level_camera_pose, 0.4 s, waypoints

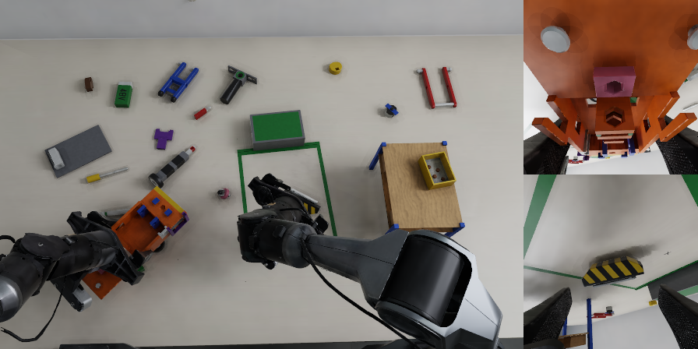R 68 793 292, 33 79 52, -75 -12 65, 94. L -239 782 213, 32 87 38, -75 -1 66, 80. Camera 850, 0 91 41, 100 0 0
R517698323533579552425488565094 L440695303532587538425499566080

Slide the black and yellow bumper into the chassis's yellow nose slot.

R516701321532577555414499551094 L440695303532587538425499566038
